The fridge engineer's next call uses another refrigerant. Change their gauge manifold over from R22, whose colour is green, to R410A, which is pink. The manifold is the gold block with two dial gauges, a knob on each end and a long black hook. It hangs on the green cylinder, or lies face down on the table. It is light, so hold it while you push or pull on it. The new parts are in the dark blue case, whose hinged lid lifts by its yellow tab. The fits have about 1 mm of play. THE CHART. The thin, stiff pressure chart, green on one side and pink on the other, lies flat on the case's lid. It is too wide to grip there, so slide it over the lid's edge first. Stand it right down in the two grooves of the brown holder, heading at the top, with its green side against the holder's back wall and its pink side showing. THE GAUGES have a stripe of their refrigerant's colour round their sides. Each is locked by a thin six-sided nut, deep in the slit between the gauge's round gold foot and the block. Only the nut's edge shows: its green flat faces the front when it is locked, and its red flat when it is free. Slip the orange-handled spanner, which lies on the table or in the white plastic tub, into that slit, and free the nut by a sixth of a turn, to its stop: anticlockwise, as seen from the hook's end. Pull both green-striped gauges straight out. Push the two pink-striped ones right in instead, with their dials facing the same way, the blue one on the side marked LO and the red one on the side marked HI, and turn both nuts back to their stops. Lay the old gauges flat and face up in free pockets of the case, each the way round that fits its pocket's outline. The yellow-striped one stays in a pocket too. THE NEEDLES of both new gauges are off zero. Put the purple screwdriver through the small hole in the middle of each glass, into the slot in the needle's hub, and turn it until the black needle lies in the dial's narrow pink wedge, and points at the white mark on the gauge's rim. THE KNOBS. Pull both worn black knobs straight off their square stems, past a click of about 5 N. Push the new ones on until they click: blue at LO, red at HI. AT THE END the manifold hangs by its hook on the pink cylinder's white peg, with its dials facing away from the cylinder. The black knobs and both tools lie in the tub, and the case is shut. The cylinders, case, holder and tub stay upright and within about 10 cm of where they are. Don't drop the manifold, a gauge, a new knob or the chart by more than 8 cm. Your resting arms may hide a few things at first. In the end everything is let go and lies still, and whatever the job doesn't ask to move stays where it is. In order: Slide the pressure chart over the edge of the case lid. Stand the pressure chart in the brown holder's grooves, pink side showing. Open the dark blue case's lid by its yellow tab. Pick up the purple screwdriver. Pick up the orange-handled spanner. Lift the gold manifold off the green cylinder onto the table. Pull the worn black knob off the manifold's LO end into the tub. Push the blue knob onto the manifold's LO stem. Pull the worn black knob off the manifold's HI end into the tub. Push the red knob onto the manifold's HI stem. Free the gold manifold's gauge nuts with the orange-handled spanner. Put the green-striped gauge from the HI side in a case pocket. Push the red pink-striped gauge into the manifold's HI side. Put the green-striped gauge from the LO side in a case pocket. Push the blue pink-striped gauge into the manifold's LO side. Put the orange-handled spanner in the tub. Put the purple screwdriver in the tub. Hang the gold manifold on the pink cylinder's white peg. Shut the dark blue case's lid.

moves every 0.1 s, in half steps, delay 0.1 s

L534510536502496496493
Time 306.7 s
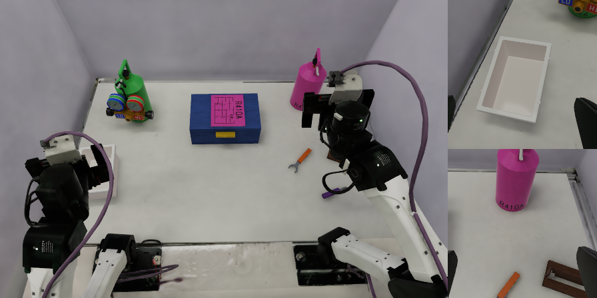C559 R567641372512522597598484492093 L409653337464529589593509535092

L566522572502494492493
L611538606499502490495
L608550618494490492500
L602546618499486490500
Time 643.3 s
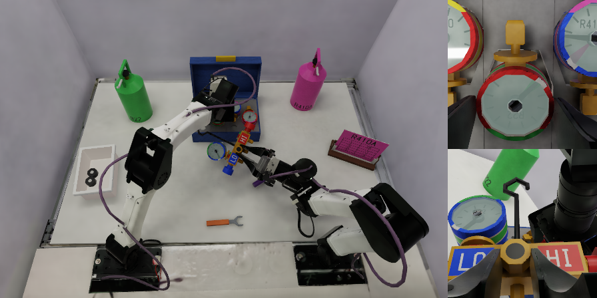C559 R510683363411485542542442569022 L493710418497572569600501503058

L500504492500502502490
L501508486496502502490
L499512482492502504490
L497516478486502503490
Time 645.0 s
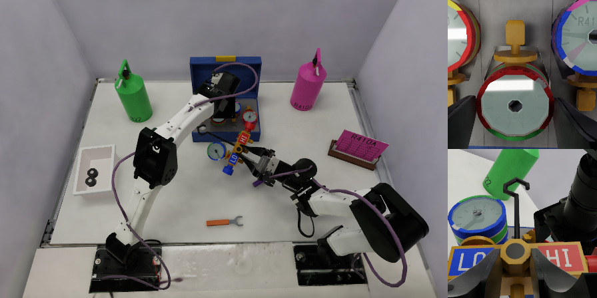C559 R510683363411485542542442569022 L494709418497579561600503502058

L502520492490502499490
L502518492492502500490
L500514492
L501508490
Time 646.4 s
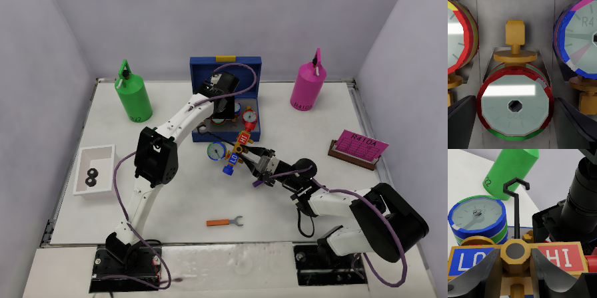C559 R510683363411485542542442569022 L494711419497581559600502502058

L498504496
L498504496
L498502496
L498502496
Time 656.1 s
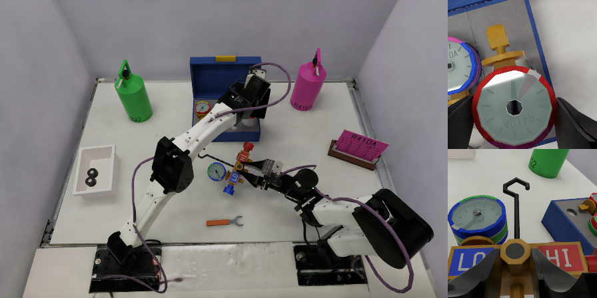C559 R511693354409493540540469586022 L524698418520564574597500474058

L450508419477566547490
L446480415482572545490
L446448415486576535490
L448428423493578528490
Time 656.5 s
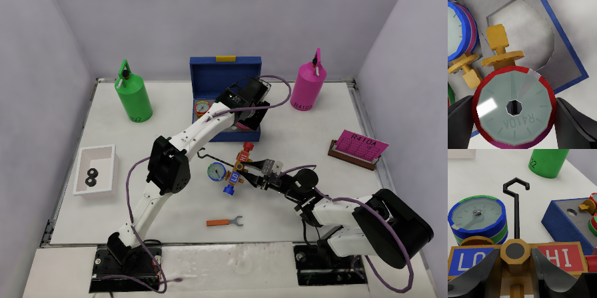C559 R511693354409493540540469586022 L519703408523578559584515447058

L444434423493580522490
L440450421493582522490
L438464419491586520490
L442468417491586516490
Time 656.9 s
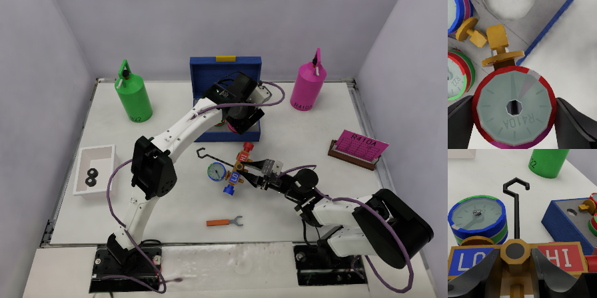C559 R511693354409493540540469586022 L512695397532583546559520422058

L446472417489588511490
L448472415489588509490
L452474417490590505490
L454478415488590505490
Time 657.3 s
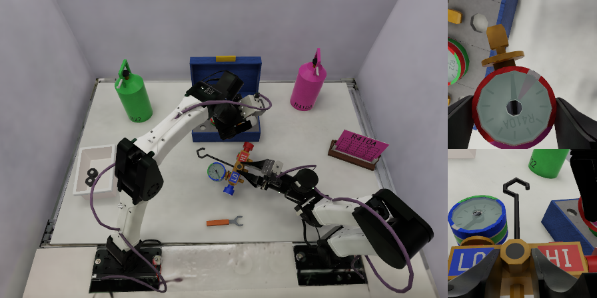C559 R511693354409493540540469586022 L504691388540587528524520405058

L458482418488590501490
L460484418488590497490
L468480422491590489490
L472476424491588481490
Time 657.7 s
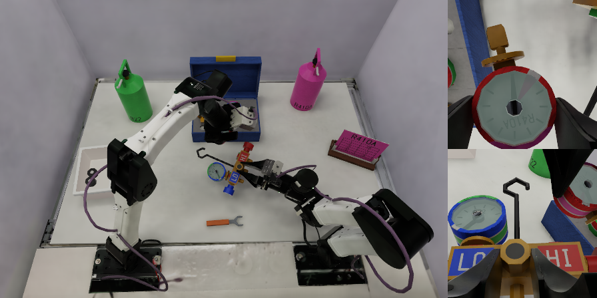C559 R511693354409493540540469586022 L499690381544589508485516402058

L478474429496586472490
L482474431498584462490
L485486437500574458490
L491496441502566456490
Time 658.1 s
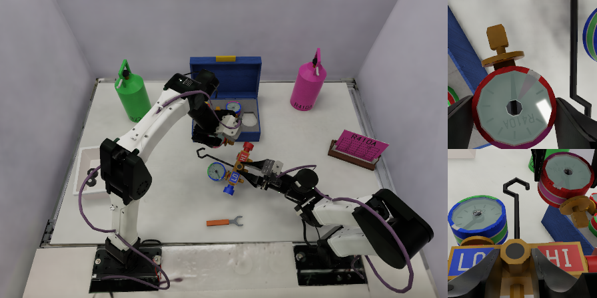C559 R511693354409493540540469586022 L495689375552585490452519414058

L505514450498544468490
L516528459493526478490
L522516471495514484490
L517502477495508486490
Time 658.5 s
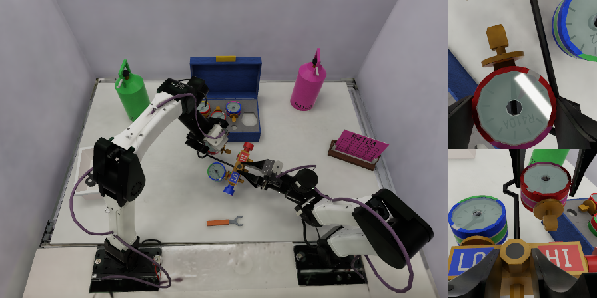C559 R511693354409493540540469586022 L493694372556580480439524424058

L513490479495506488490
R502496500 L513488477495506488490
R502496500 L511488477495506488490
R500496500 L511488477495506488490
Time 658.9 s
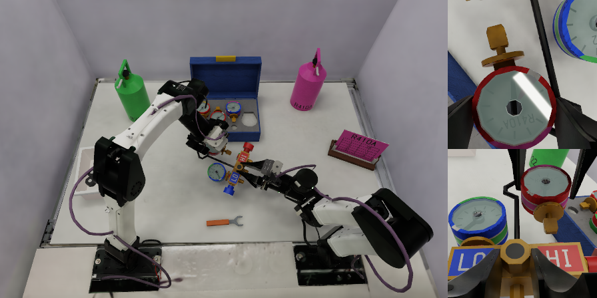C559 R511693354409494540540469586022 L493695372557579480439525425058

L509488476495506490490
L507488480494504492490
L505490486496502496490
R502504500 L501496490
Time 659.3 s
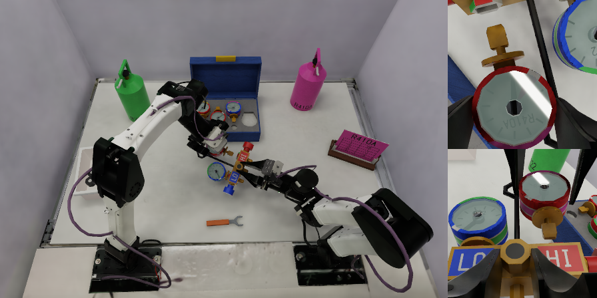C559 R511692353409492540540468586022 L494693370561576478438527426058

R502504500 L498502494
R502504500 L496504496
R502504500 L496504496
R502504500 L496504498
R502504500 L496502498
R502504500 L496502498
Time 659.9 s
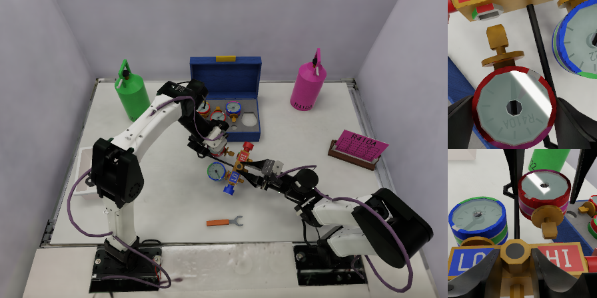C559 R511692353409492540540468586022 L495693369561576477438527426058

hold
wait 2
L508502502500500498490
L514504505
L516504505500500496490
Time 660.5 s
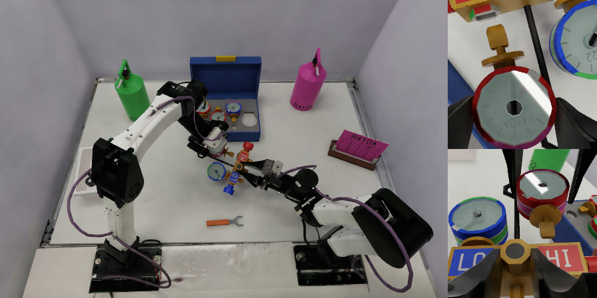C559 R511692353409492540540469586022 L495693369561576476438527426058

L518504507
L520506507
L520506505
L522506505
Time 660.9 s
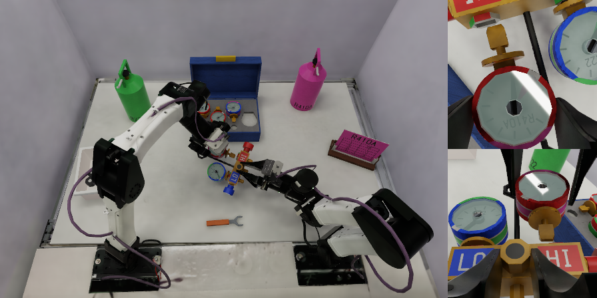C559 R511693353409493540540469586022 L496693368561576475437527427058

L522508505
L520508505
L520508505
L518506507
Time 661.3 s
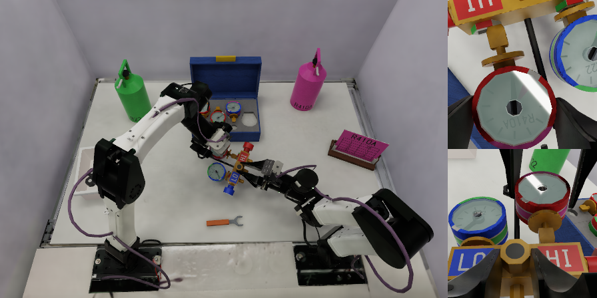C559 R511693353409493540540469586022 L497693367561576475438526426058

L518504507
L518504505
L518504505
L516504505
